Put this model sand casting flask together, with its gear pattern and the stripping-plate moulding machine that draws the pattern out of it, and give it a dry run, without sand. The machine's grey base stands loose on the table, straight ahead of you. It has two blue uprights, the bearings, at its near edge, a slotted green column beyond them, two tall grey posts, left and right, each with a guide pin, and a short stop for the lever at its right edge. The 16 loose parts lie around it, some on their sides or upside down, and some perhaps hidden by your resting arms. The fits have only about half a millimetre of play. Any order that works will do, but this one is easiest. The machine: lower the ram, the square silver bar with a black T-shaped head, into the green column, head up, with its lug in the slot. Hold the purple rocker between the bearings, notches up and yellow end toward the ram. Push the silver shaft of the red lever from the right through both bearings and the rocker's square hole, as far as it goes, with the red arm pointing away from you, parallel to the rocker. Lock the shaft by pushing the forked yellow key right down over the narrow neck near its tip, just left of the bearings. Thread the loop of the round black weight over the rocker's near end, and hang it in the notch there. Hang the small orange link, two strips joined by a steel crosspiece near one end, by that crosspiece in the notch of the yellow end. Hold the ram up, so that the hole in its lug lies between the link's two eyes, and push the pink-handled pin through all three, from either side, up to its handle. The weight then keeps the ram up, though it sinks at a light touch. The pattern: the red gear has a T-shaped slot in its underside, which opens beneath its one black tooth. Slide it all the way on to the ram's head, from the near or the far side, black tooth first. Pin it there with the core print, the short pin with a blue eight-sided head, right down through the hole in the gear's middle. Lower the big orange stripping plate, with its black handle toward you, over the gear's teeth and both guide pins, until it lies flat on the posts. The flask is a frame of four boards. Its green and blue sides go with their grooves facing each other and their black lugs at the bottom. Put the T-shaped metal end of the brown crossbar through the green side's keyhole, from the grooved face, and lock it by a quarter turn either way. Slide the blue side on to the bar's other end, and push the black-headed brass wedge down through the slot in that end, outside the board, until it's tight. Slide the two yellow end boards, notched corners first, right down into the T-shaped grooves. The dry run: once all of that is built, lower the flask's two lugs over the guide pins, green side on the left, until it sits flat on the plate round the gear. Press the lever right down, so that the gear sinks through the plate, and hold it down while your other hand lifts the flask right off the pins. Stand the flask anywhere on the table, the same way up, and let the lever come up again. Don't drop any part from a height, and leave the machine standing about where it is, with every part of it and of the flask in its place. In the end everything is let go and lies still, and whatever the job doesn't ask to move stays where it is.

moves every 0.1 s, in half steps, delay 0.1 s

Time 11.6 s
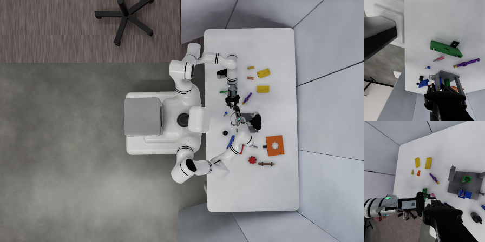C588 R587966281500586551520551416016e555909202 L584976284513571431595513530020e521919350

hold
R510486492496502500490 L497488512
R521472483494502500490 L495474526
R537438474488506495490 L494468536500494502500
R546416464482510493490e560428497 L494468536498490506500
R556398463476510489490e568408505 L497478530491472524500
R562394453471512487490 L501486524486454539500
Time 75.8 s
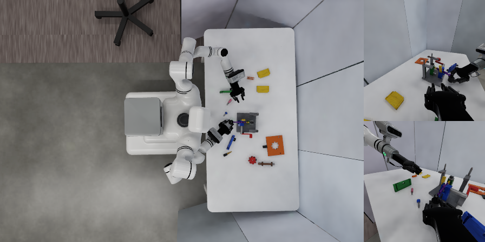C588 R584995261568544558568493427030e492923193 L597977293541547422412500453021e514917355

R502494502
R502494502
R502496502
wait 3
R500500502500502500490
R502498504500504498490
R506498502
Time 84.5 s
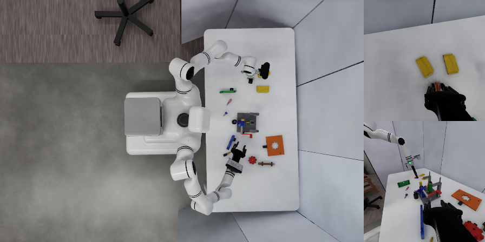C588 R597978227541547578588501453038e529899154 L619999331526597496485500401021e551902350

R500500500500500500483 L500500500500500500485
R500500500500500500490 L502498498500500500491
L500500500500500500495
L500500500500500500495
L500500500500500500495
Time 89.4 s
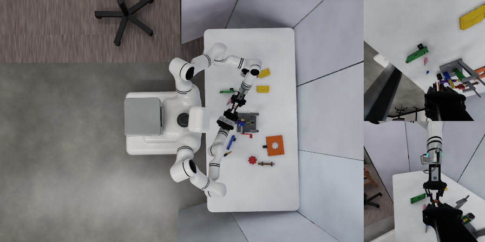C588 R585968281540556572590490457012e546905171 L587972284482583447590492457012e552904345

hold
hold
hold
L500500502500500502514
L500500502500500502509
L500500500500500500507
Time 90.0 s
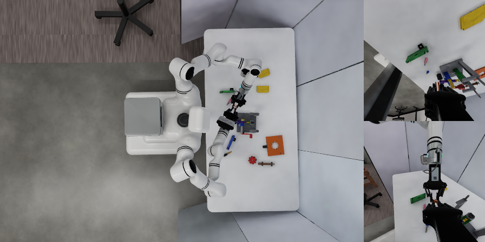C588 R585968281540556572590490457012e546905171 L587972284481582447590493457021e552904345

hold
hold
hold
R512494491498506508490 L502484508
R525486481495514516490 L503468514
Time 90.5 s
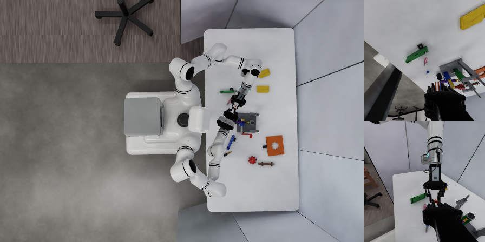C588 R585968281540557572590492457012e548904171 L587972284481582447590492457021e552903345

R544478468491528524490 L507456516498502496500
R554476460487540531490 L505454518498506494500
R552476464486546535490 L507464516491518478500
R550476466486548537490 L507476514484532461500
R544478468484548537490 L507490516480538453500
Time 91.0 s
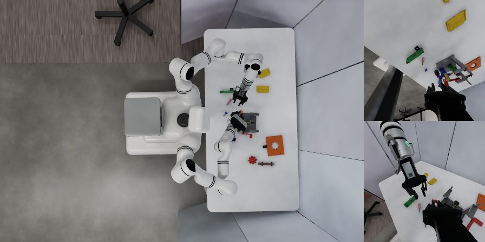C588 R596963273541576551567512427012e562892179 L588962288487581443580475445021e549902351

R544480468484550535490 L509496516480540447500
R535484470485548531490 L509502514482540445500
R529486471483548531490 L509506512485540443500
R525498473479548527490 L510510510489538441500
R521506475477548525490 L510512508489536441500
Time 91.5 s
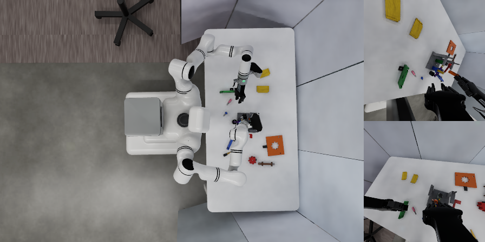C588 R606960263533592519522512403012e571882195 L591963292504575434527436429021e537907357

R511534482477542519490 L510514508491536442500e448534496
R504554490479536511490 L510516506493534440500e448532490
R492554498488520507490 L508520502497532438500
R494540504496506502490 L508520504499530440500
R500520502 L510520504501530438500
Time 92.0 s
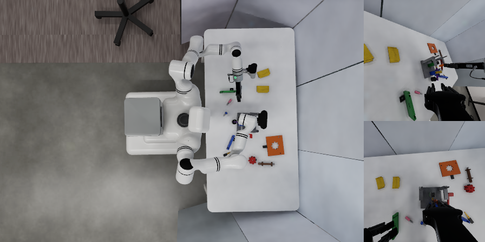C588 R608970260526597499496500400012e571882211 L593967294519566427468434432021e525914356

R498506500 L512522503501528436500
L510526500503526436500
L512528499507524436500
L512528495509520442500
L512528491508518446500
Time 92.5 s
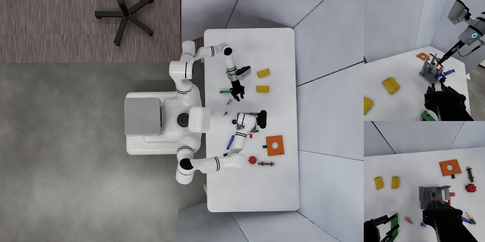C588 R607972260526597499495500400012e571883212 L596974294536553423417480447021e515920351

L508522490506512460500
L506516490501506476500
L506506494501502488500
L504500498
L504498498
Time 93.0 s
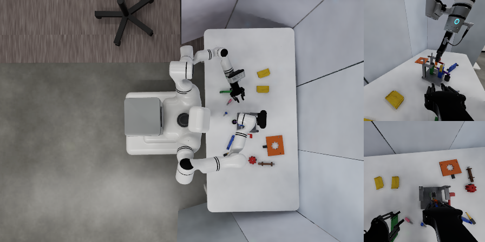C588 R607972260526597499495500400012e571883212 L597978293541547422412500453021e514922346

L502500500
hold
R502502500
R502502498502502500490
R502504500
R500506502
R500510502
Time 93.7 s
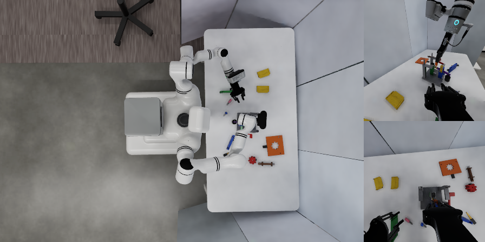C588 R608972260526597499494500400012e571884211 L597978293542547422412500453021e514922346

R498512502
R500514502
R500514502
R498512500
R498514500
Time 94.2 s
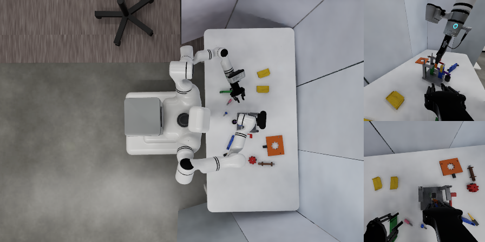C588 R608975260526597499494501400012e570885212 L597978293542547422412500453021e514922346

R500516502
R500514502
R498512502
R498514500
R498514502
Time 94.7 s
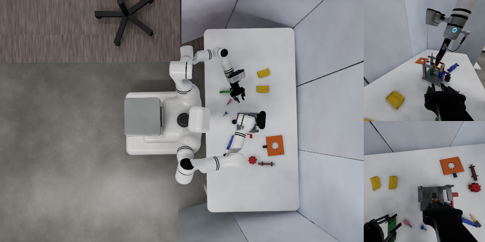C588 R608978260526597499494501400012e569887212 L597978293542547422412500453021e514922346

R500514502
R500514502
R498514500e500496506
R498514502e502496506
R502510502
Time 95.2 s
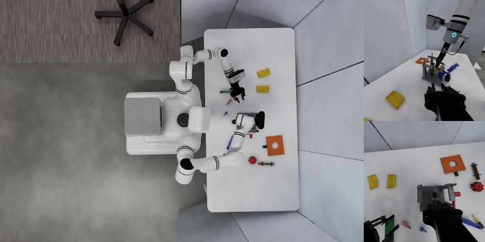C588 R607981260526597499494501400012e569888213 L597978293542547422412500453021e514922346

R504512500
R500514502
R500512502
R500508502
R500504500
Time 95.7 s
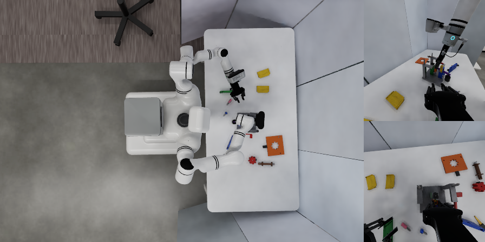C588 R608984260526597499494501400012e568888213 L597978293542547422412500453021e514922346

hold
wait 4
R500502502500500500514
R500500502500500500509
R500500500500500500506
hold
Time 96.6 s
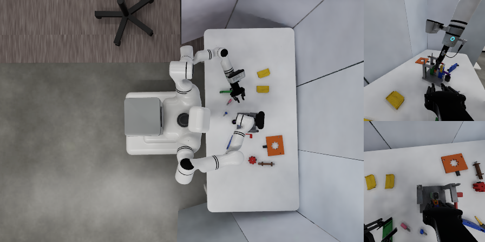C588 R608984260526597499494501400021e569888213 L597978293542547422412500453021e514922347

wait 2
R500482500 L492502504508506498500
R500464500 L484506507516510499500
R502442498 L475512513528520497500
R500432494502502500500 L471516517540528494500
R491440486514498495500 L475512517544536494500
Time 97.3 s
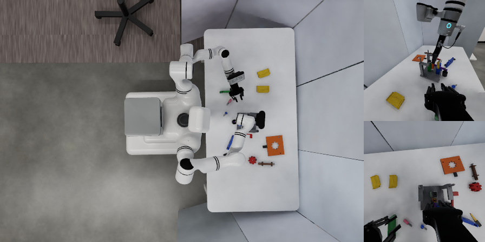C588 R607974261525597500495501400021e569885207 L593979294533560427407511466021e515920350

R483454475524496491500 L479510513544540494500
R480480459529486487500 L485510513544542494500
R482496455533478481500 L485510511542544496500
R478508451533476479500 L489510512540546500500
R480512449531474475500 L492510510538548502500
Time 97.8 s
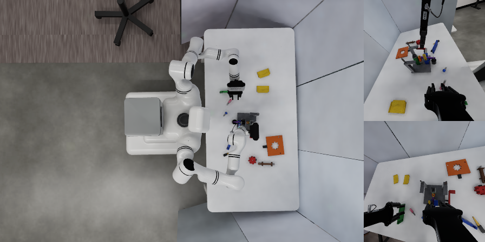C588 R600968255535588532515528405021e563886178 L589982297511584446402519510021e529913354

R481516443527470471500 L496512510536548504500
R481518439524468467500 L496516508536550504500
R485518431518466465500 L496520506532548505500
R487518429512464462500 L496522502528546509500
R498516422504460456500 L496522500520532507500
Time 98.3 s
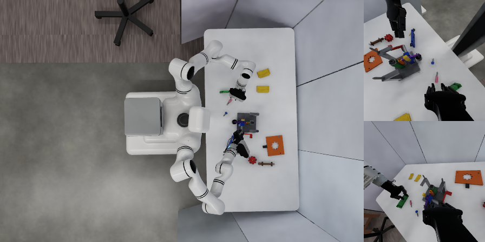C588 R596971244543568559552535422021e541889153 L587987298490595470414507550021e547906349

R498516422500456454500 L498518496512522505500
R503518432496458454500 L498512502506512504500
R507522444496458454500
R505518476501470468500
R502514502507484480500
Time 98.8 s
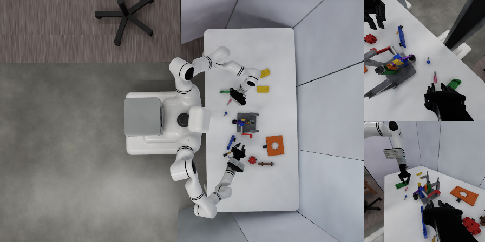C588 R597976226542552574586504449021e532892150 L587990298484596479421500562021e555903341

R501504512506492490500
R500502506
hold
hold
hold
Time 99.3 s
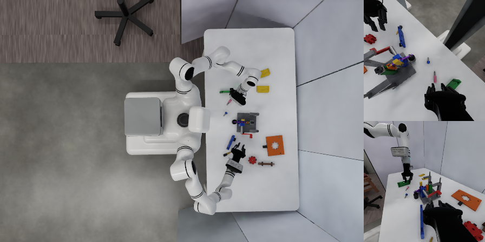C588 R597978227541547578589500454021e532896153 L587990298483596479422500562021e555903341

L492516494
L488530489500498498500
L490526492
L494522496
L498522498
L496522500
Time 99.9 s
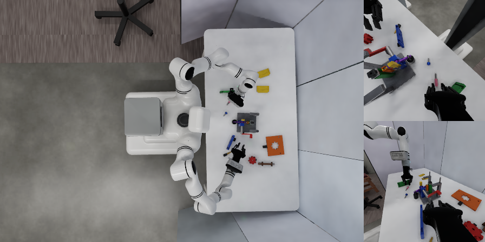C588 R597978227541547578589500453021e533896153 L585996296484597479421501562021e553906340

L498518500
L498512500
L500510500
L500512500
L500514502
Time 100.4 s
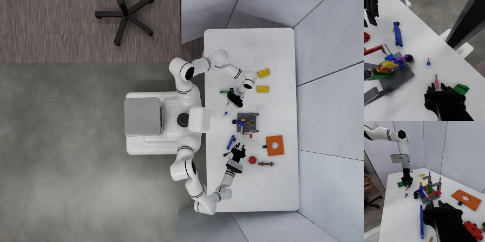C588 R597978227541547578589500453021e533896153 L584998296484596479421500562021e553907338

L500514500
L500510502
L500506500
L502504502
hold
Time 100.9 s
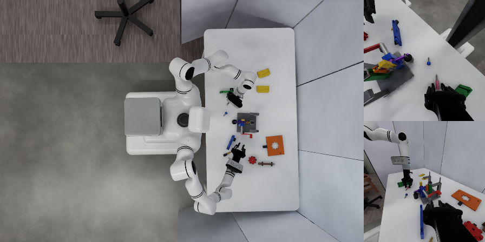C588 R597978227541547578589500453021e533896153 L584999296484596479421500562021e552907338

hold
hold
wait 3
L500500500500500500484
L500500500500500500484
L500500500500500500491
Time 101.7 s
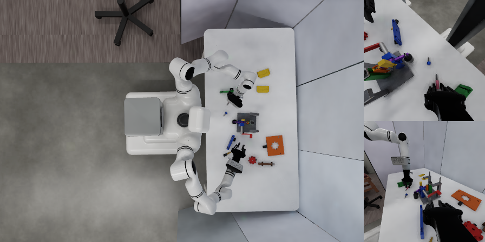C588 R597978227541547578589500453021e533896153 L584999296484597479421501561010e552907338

hold
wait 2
R505488514496506508500 L500484500
R511476529493510516500 L500466500
R516464539487518523500 L504448502500494494491
R520464543481526531500 L508438500499488488491
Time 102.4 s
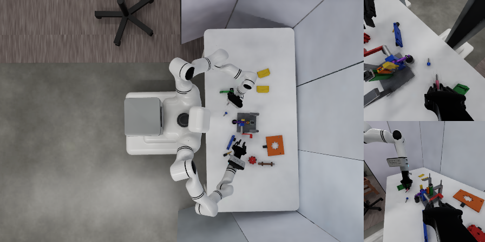C588 R599974232541553575585507448021e536891152 L585996295485597479421501561010e552907340

R522458549478530533500 L522428499495482476491
R526460547476534535500 L536422500493474468491
R524462551476536533500 L542434496494474466491
R524462553475538531500 L546450492492474466491
R516472553475540531500 L549476482488472463491
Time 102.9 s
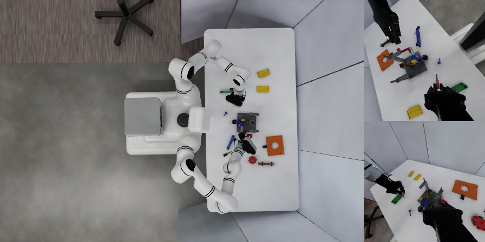C588 R604965245540578549558520421021e558871163 L593979293514595474414525544010e543908350

R514476555475540529500 L549498480488472463491
R512488551475542527500 L541526470485474467491
R508494552477544523500e532506632 L544542464484474465491
R500514542477542521500e516534625 L536560456481474467491
R495536530475540521500 L530566447481476469491
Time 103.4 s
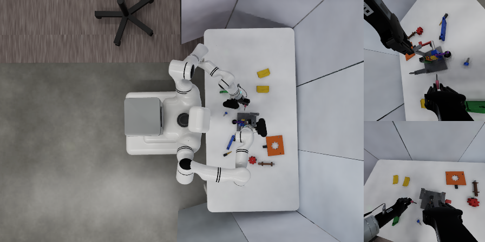C588 R610961257533593516516511402021e574861195 L606982287551581471420557519010e526919346

R493538520481528513500 L517548445485482475491
R489536518490516508500 L507526442487486481491
R494524502494508506500 L502508450490492492491e491508468
R494510498 L496502460e518500495
R496502496 L503496482
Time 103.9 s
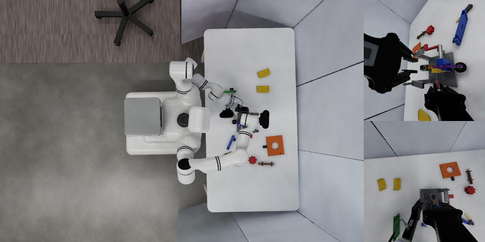C588 R610968261526597500496501400021e573868214 L610991274567568471429571501010e512927331

hold
hold
hold
hold
hold
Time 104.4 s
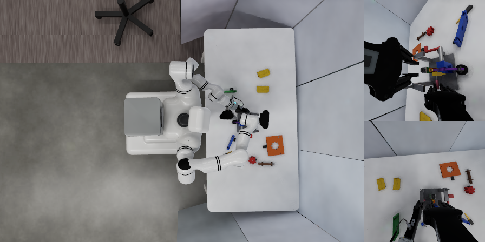C588 R609968261525597499496500400021e573868214 L610991273568568471430571502010e513927331

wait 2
R514514499
R526524497
R518522499
R506520502
R506522502
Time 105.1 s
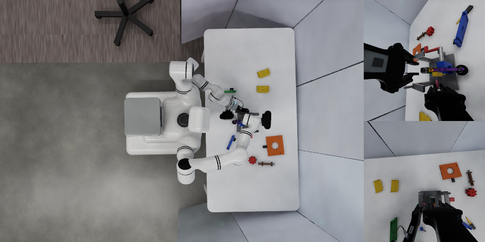C588 R613972260525597499496500400021e573871216 L610991273568568471430571502010e514927331

R506522502
R504518502
R502512502
R502510500
R502512502
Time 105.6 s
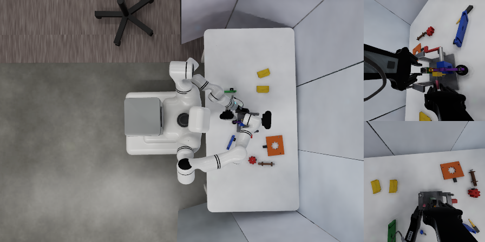C588 R614975260525597499496500400021e572874217 L610991273568568471430571502010e514927331

R502516502
R500516502
R500510500
R500504500e498514500
Re498512500
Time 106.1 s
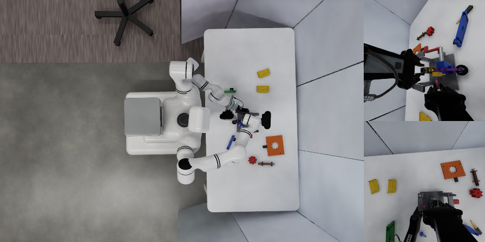C588 R615978260525597499496500400021e572876218 L610991273568568471430571502010e514927331

hold
R498502502
hold
hold
hold
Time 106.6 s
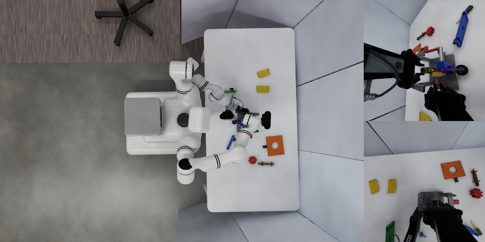C588 R615978260525597499496500400021e571877217 L610991273568568471430571502010e514927331

hold
R500500502500500498487
R500500502500500498487
R500500498498500500492
R500500498498500500493
R500500498498500500493
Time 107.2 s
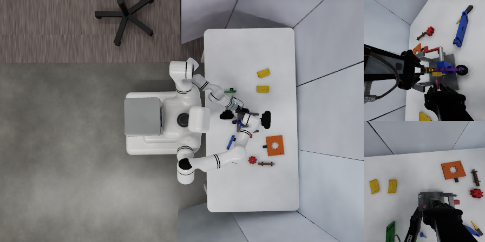C588 R615978260526597499496500400016e571877217 L610991273568568471430571502010e514927331

R502494498
R504486498
R504480498
R504478498
R502478498
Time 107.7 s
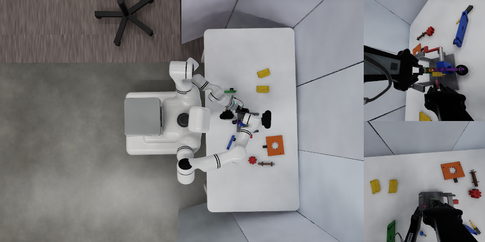C588 R615975260525597498496499400016e572875217 L610991273568568471430571502010e514927331

R500480498
R500486498
R500494498
hold
hold
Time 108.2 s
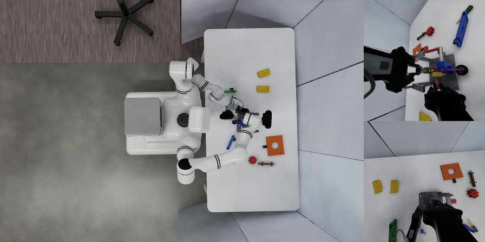C588 R615973260526597499496499400016e572873216 L610991273568568471430571502010e514927331

R502496498
R504496498
R502496498
R500498498
hold
hold
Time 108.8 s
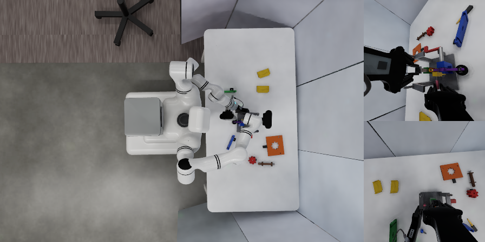C588 R615972260526597498496499400016e572873216 L610991273568568471430571502010e514927331

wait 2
L500498500
hold
L498498494
L499498488e521496513
L499498488e527494517
L504498496
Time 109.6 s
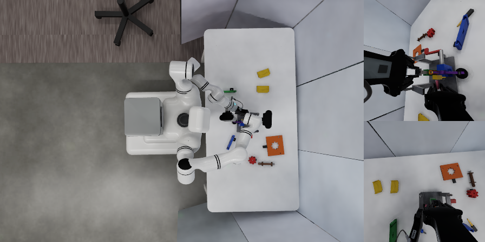C588 R615972260526597498496499400016e572873216 L609990270567568470430571501010e516927332

L502502498
L500502492
L498500490e522494509
L498498490e527492513
L502498494
